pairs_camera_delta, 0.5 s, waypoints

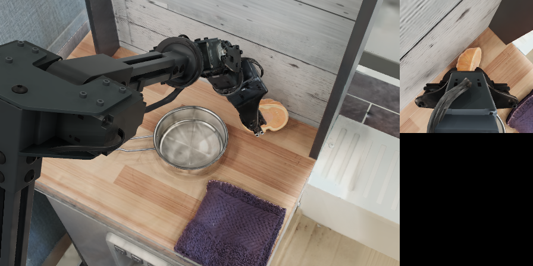R 70 -27 709, 40 37 84, 32 81 -50, 28. Camera 612, 0 -54 -84

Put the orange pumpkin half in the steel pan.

position x=-23 y=-13 z=-43 rotation rx=-0.7 ry=-0.1 rz=-0.1 grip=-28
